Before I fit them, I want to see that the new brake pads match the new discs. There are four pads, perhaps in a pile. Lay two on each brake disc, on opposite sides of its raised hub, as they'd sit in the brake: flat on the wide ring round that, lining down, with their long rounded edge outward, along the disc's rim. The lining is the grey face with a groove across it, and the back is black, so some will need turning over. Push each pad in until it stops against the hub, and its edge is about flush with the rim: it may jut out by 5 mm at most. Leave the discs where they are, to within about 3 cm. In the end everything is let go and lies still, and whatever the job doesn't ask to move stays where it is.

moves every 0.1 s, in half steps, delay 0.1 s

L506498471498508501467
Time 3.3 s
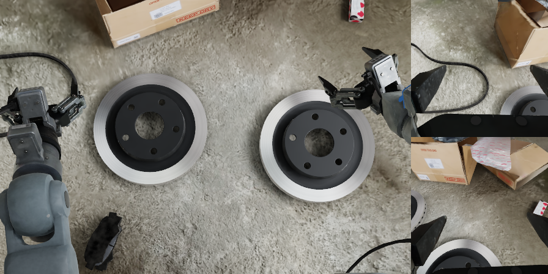C578 R560779347455557569584500554102e622713212 L422776337487555582599499516101e447736185

L512494441494516500467
L508494442494514500476
L511496445495512503493e453468445
L518506436495516503500e447460437
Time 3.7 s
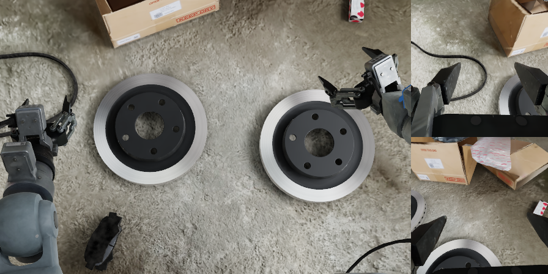C578 R560779347455557569584500554102e622713212 L424776327494558581600500508069e441732176

L516510436495516503500
L516512436496514501500
L516512434496514501500
L515516431494516500500e456448448
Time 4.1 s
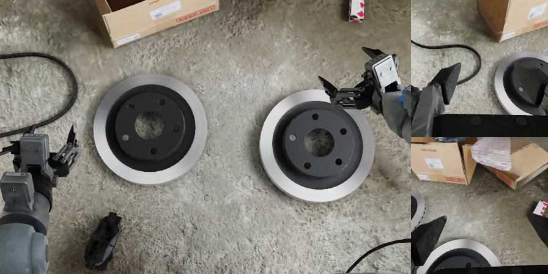C578 R560779347455557569584500554102e622713212 L427778316501560580600501498068e434726165

L515518431494516500500e453446452
L515522431493514502500
L519524431494514500500
L512514456496510501500
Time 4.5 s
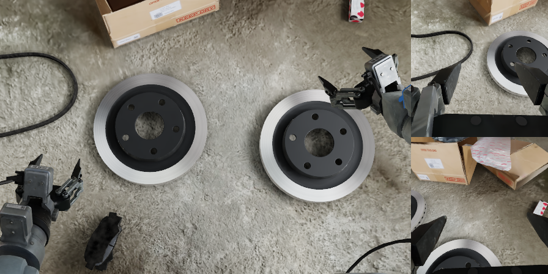C578 R560779347455557569584500554102e622713212 L430782302509564576599501487068e427715155

L508516455495510503500
L514518444496512501500
L515528431494514500500e473448470
L510518455496510501500e478464481
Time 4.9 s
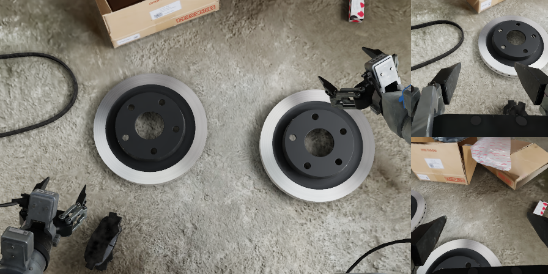C578 R560779347455557569584500554102e622713212 L433786289516566573597502478068e423707148

L510522455496510501500
L514528444496514501500
L511538432493514502500
L510540434493514502500
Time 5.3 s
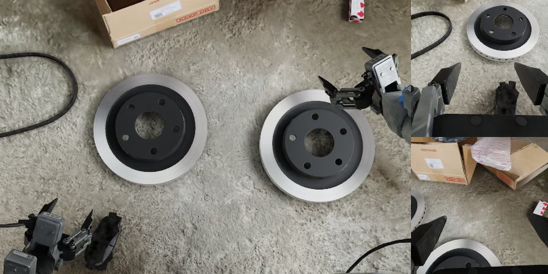C578 R560779347455557569584500554102e622713212 L436790281521568570595501470068e419701145

L511540439491514502500
L509536446491514502500
L507522467496510501500
L503524476498506501500
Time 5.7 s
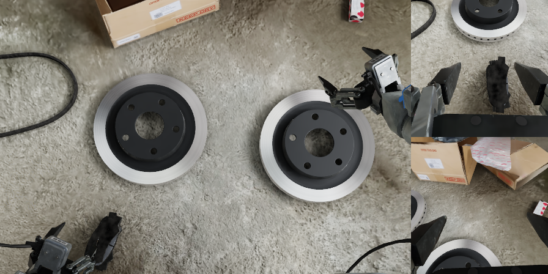C578 R560779347455557569584500554102e622713212 L439797269528572564591501460068e416695143

L503526480498506501500
L503528480496508499500
L502520486496506499500
L499518489498504501500
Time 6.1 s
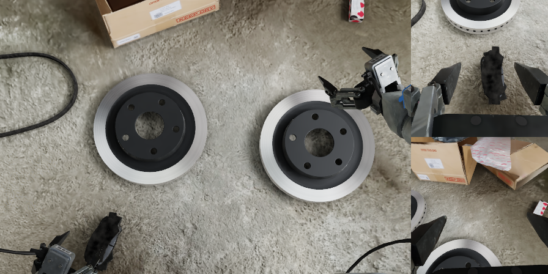C578 R560779347455557569584500554102e622713212 L440802265531573562589500455068e415694144

L503514490
L501514490498504501500
L501514490
L500514492498504499500
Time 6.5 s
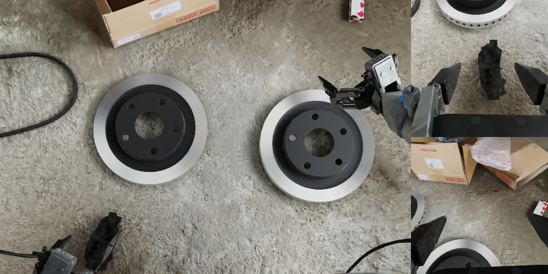C578 R560779347455557569584500554102e622713212 L440804263532573560588500453068e415695144

L502510494
L499504498
hold
hold
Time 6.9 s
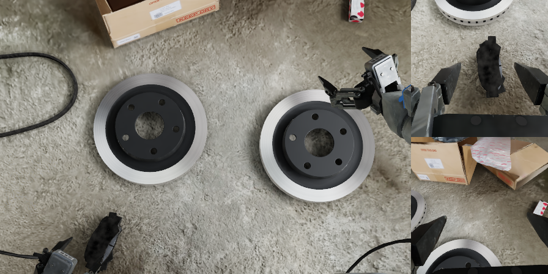C578 R560779347455557569584500554102e622713212 L440806262533574559588500452068e414695145

hold
L509528505
L520556512499502502500
L520558510
L512544510
L505538512
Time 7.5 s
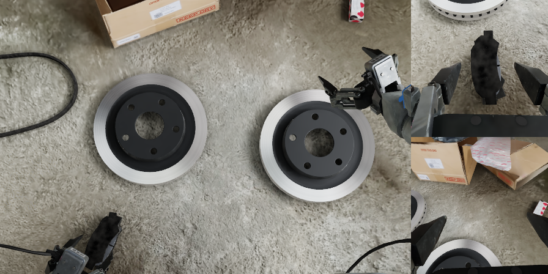C578 R560779347455557569584500554102e622713212 L443814263533574558587500451068e417701148

L505532512
L504526509
L503518505
L501514502
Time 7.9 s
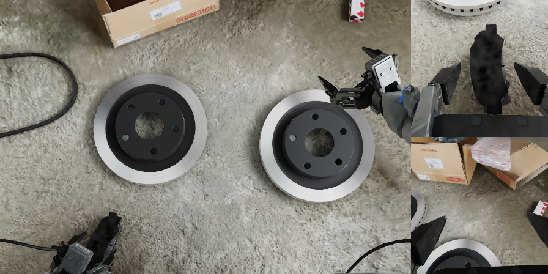C578 R560779347455557569584500554102e622713212 L444820266532574558587501451068e419706151

L501508502500502500460
L502502501500500500460
L502500501500500500460
L502500501500500500460
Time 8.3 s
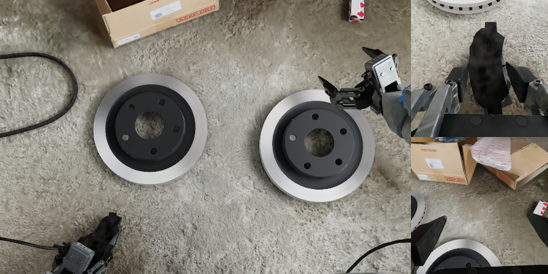C578 R560779347455557569584500554102e622713212 L444822266533574558587500450047e419707151

L500492500500500500460
L500484500500500500460
L501462502
L502440507
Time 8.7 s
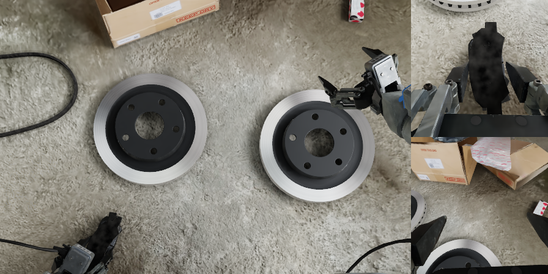C578 R560779347455557569584500554102e622713212 L444821264533575557587500450047e418706150

L503424511
L504418509502500499490
L506446510
L506476510
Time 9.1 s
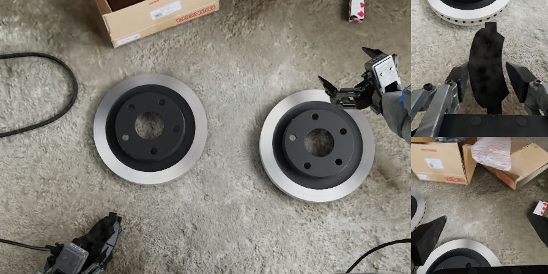C578 R560779347455557569584500554102e622713212 L444808265533575557587500451047e415699147

L503494505
L503494505
L503494505
L501494504
L499496502
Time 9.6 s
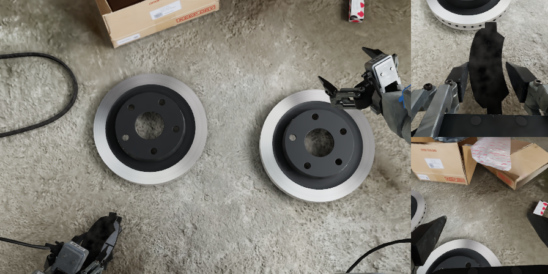C578 R560779347455557569584500554102e622713212 L444807265533575558587500450047e415699147

hold
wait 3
L498486529500496500490
L495474555500490500490
L498472553504492499490
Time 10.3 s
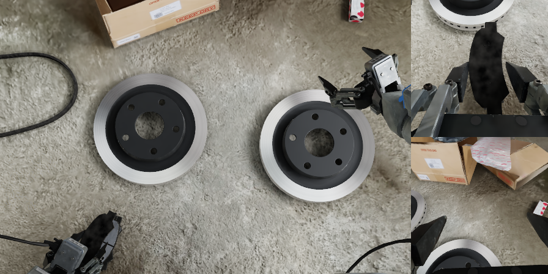C578 R560779347455557569584500554102e622713212 L444805268531575558588500453047e415700148

L500482554502494499490
L495494563500492500490
L496490567502494501490
L495496563500494500490
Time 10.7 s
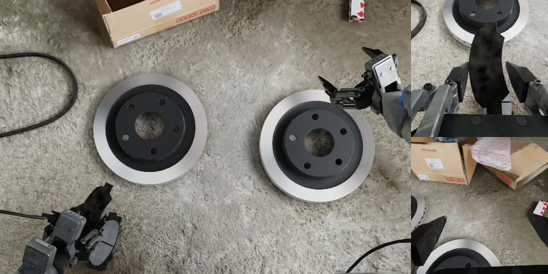C578 R560779347455557569584500554102e622713212 L443802279529574560590500457047e417706152

L494502567498492499490
L494500573500492500490
L492502575500492500490
L492506575499492502490
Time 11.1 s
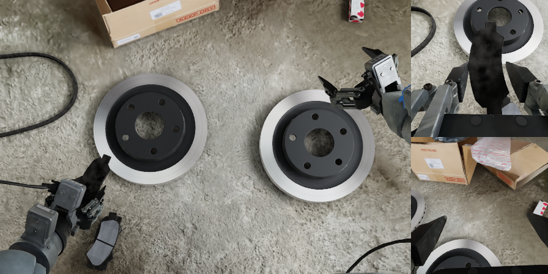C578 R560779347455557569584500554102e622713212 L442801295525574562593499462047e419715162

L492506575499492502490
L495504548
L493508548500496500490e496516545
L492516558498494499490e498522558
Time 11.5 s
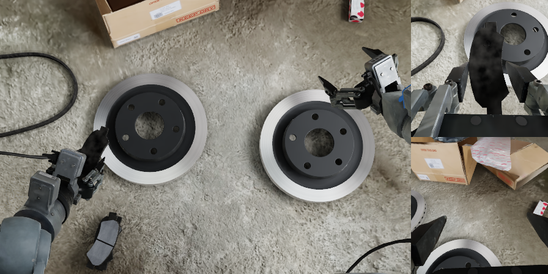C578 R560779347455557569584500554102e622713212 L442801307523574563594500466047e421722171

L495514571498492499490
L496508545
L495514542499496502490
L493522548498494501490
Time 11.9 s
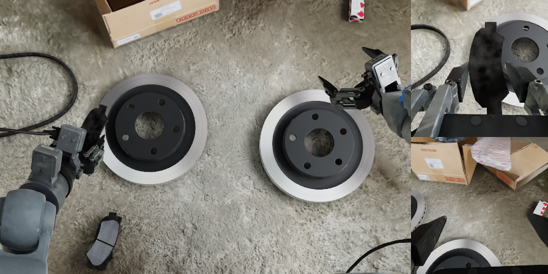C578 R560779347455557569584500554102e622713212 L440803319520575564596500471047e422726182

L496520553498492499490
L496514536e496506536
L496520522499496502490e492500527
L495524517
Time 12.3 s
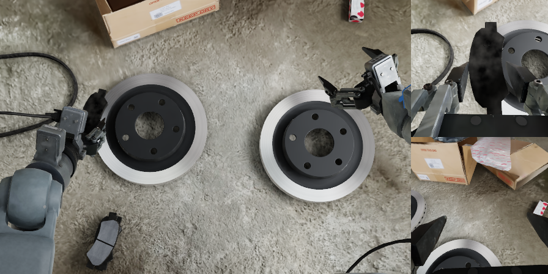C578 R560779347455557569584500554102e622713212 L440806327517575564597499475047e424729190

L498524516498498499490
L498518514498496499490
L497514512
L499514510
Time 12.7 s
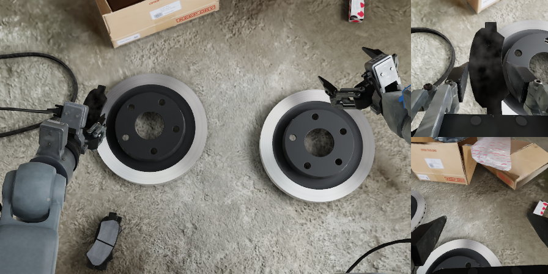C578 R560779347455557569584500554102e622713212 L439810330515575564597500477047e425730194

L497512512
L499512510500498500490
L500512508
L501508504e490496507
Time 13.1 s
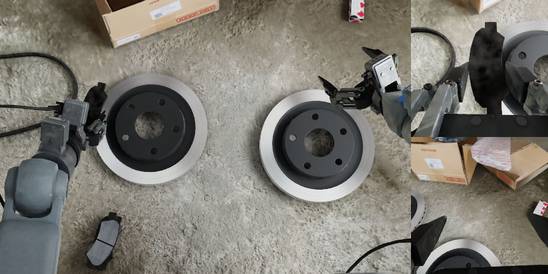C578 R560779347455557569584500554102e622713212 L439812332515575564598500478047e426731196

L497504503e486494506
hold
hold
hold
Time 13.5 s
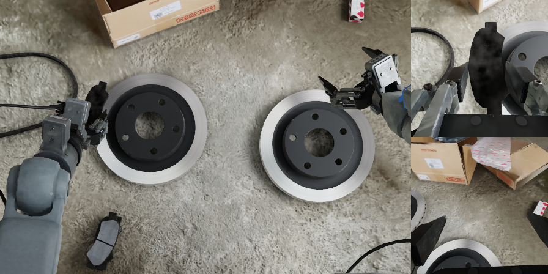C578 R560779347455557569584500554102e622713212 L439812333515575564598499478047e425730197

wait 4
L496528491502498501490
L495556482506498502490
L499556475
L504546487
L505532512
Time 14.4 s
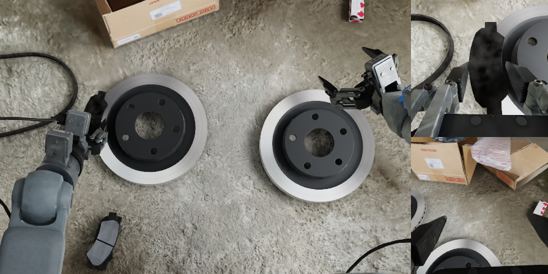C578 R560779347455557569584500554102e622713212 L438821330513574566598501479047e426731196

L504530514
L504528507
L503520505
L505514504
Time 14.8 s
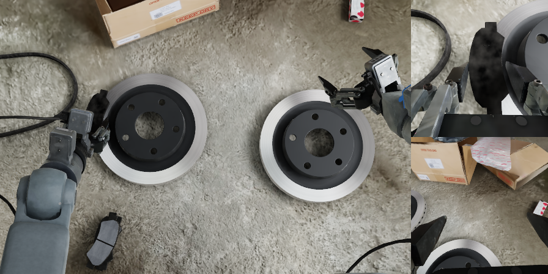C578 R560779347455557569584500554102e622713212 L438826333513574566598501479047e428732200

L503508503
L504504501
L504504499498500499514
L504504499498500499508
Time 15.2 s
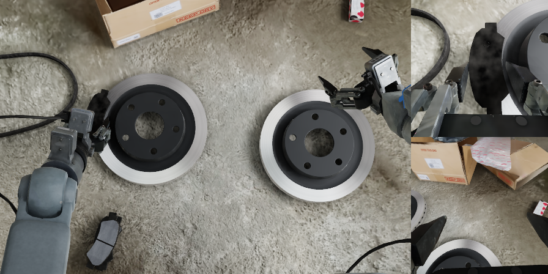C578 R560779347455557569584500554102e622713212 L438827333513574566598501479047e428732201

L502498499497500487505
L500496494494500476500
L489494495492500469500
L487494494491500466500
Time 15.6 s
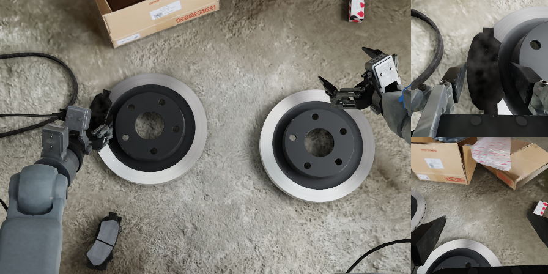C578 R560779347455557569584500554102e622713212 L440826334521573565597492479054e427732202

L485494496490498468500
L485496494492498471500
L500502492494498484500
L513508489
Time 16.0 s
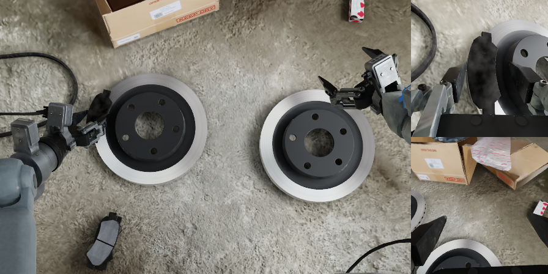C578 R560779347455557569584500554102e622713212 L439823333539568562592466479054e424730207

L530506490
L533500493
L527500493
L522500494e495498495
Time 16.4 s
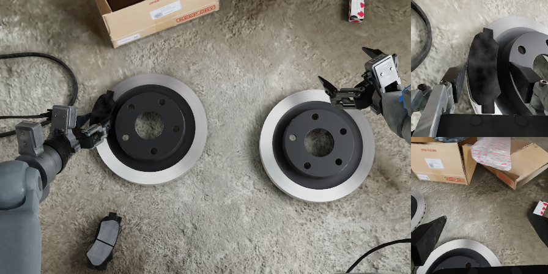C578 R560779347455557569584500554102e622713212 L441824332538569561592466481054e425730206

L516502494e492496498
L510504494
L497502497
L485502500
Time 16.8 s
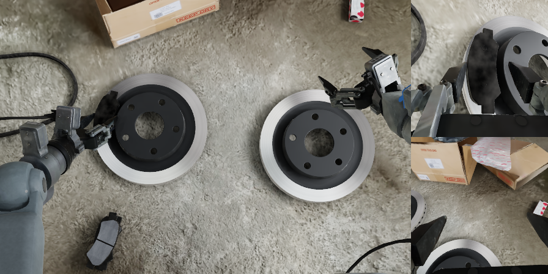C578 R560779347455557569584500554102e622713212 L444824332538569561592466481054e424730205

L481498501
L477494500
L486474498
L492454500
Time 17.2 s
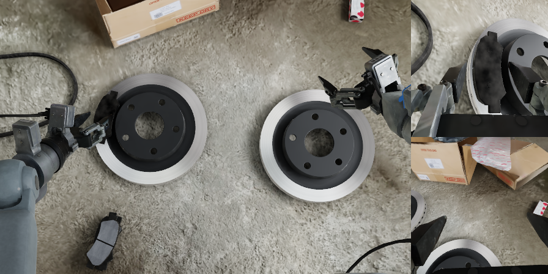C578 R560779347455557569584500554102e622713212 L441822332539569561592465480054e422729205

L498426501
L502414501
L504444501
L506478502e487492494
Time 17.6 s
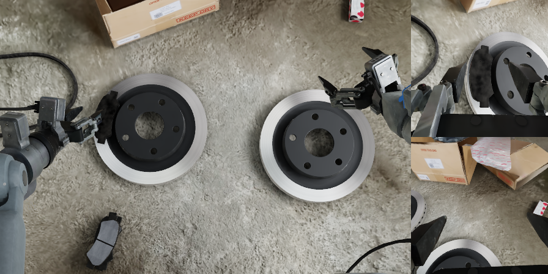C578 R560779347455557569584500554102e622713212 L439810332539569561592465481054e419727201

L502502494e490494499
L499504496
hold
L501502496
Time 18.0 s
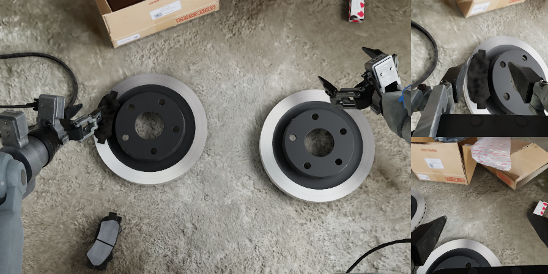C578 R560779347455557569584500554102e622713212 L440807333539569561592465480054e417726200

L501502498
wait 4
L501488473499504504514
L500474446497506510514
L503468443499506510509
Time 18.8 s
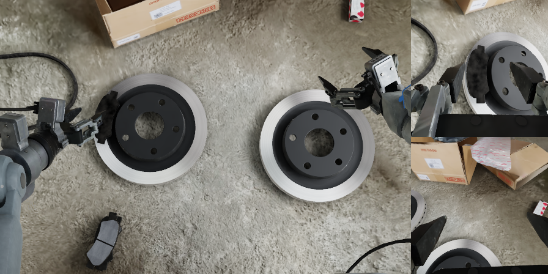C578 R560779347455557569584500554102e622713212 L440807330539570560592466480058e417726199

L510472443502508509500e465468447
L508482434499508510500e461460448
L508490427497508512500
L514490429497508510500
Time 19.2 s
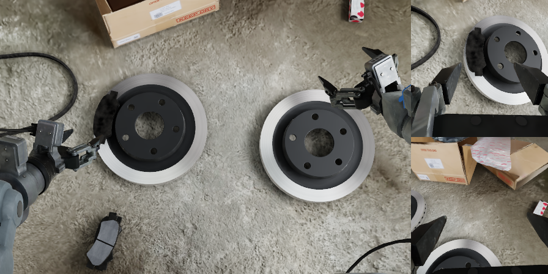C578 R560779347455557569584500554102e622713212 L439802316535574557594474476067e409718186

L510492428498508508500
L505492429499508510500e465448455
L504494455500506506500e467458476
L511496453498506506500
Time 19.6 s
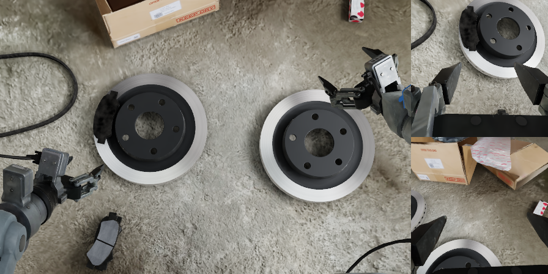C578 R560779347455557569584500554102e622713212 L440801302533577554594480472067e404710176

L508498440498506508500
L508500425498508508500
L505498454500506506500e476458481
L505500452498504506500e475456485
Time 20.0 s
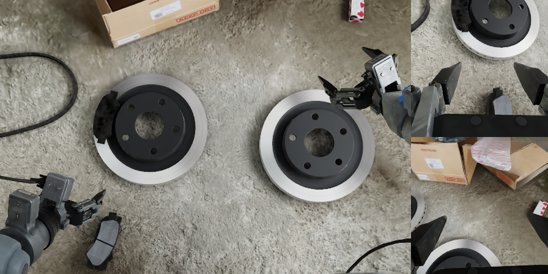C578 R560779347455557569584500554102e622713212 L441801290531580552593485468067e400702170

L507500438498506508500
L509504424497508510500
L509500453498506506500
L507502454498506506500
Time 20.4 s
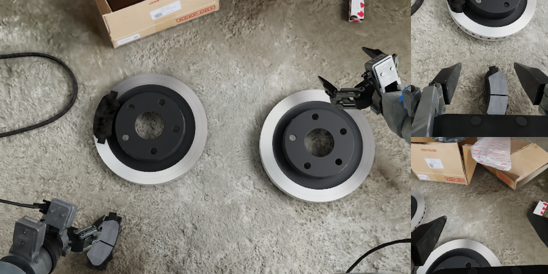C578 R560779347455557569584500554102e622713212 L441802278528582549593490465067e396693166

L503504445500506508500
L506508435497506510500
L508504457498504506500
L507508467499504504500
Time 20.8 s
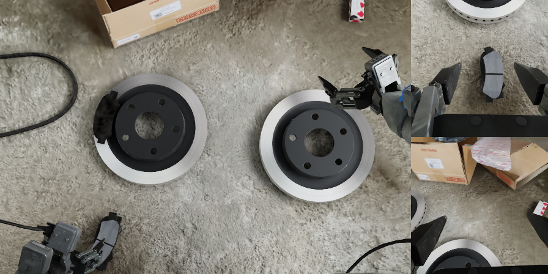C578 R560779347455557569584500554102e622713212 L441803268525584548592495461067e394687163

L502512469499504504500
L504512470499504504500
L502510478
L505508481499502502500
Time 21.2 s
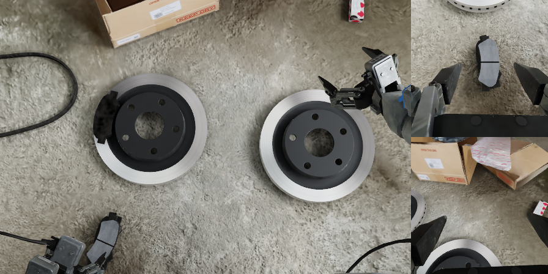C578 R560779347455557569584500554102e622713212 L441805262523585547591497459067e394684162

L502508484499502504500
L502506486
L502506486499502502500
L502506486
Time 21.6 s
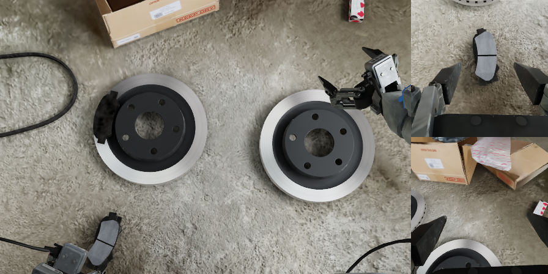C578 R560779347455557569584500554102e622713212 L442807259522586546591499458067e394683161

L501504490
L500502494
hold
hold
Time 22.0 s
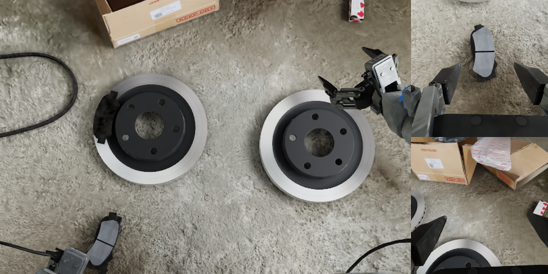C578 R560779347455557569584500554102e622713212 L442807257522586546591499458067e393683161

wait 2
L502530509499500502500
L505558518
L503546511
L497544510499496502500
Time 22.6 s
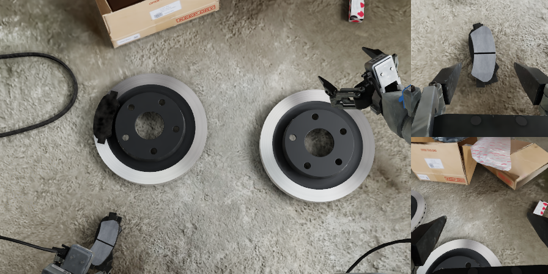C578 R560779347455557569584500554102e622713212 L443813259522586546590500457067e397689161

L500552516
L505550512
L499540510
L500526508
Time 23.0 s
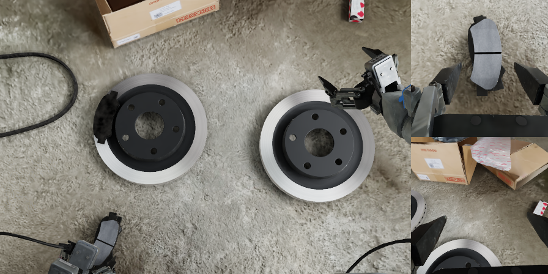C578 R560779347455557569584500554102e622713212 L443823261520586546591501458067e401698162

L501518504
L499508504500500500460
L501504502500500500460
L501502502500500500460
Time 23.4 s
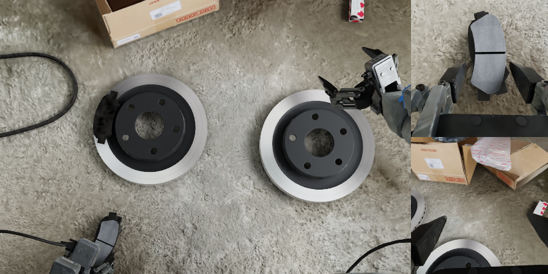C578 R560779347455557569584500554102e622713212 L443826262520587546591501459056e403701163

L502502501500500500460
L502494501500500500460
L502486501500500500460
L502462501
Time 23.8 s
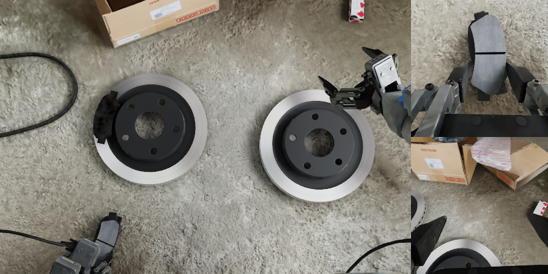C578 R560779347455557569584500554102e622713212 L443825262520587545591501458045e402700163

L502442507
L505426512
L507420510503500497490
L508448508
